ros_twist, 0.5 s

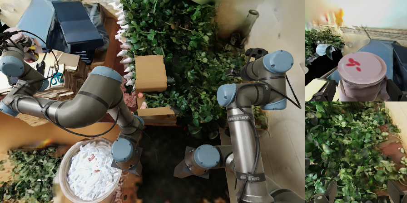R 359 -349 437, 48 -7 -87, -18 -98 -2, 87. L 460 807 512, 80 55 -26, 56 -83 -2, 88. Camera -169 49 1098, 48 3 -88, 7 -100 0

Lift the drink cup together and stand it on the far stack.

right_twist: {linear: {x: 0.000, y: 0.000, z: 0.000}, angular: {x: 0.00, y: 0.00, z: 0.00}}
right_gripper: {position: 0.088}
left_twist: {linear: {x: -0.020, y: -0.014, z: 0.007}, angular: {x: 0.00, y: 0.00, z: 0.00}}
left_gripper: {position: 0.088}
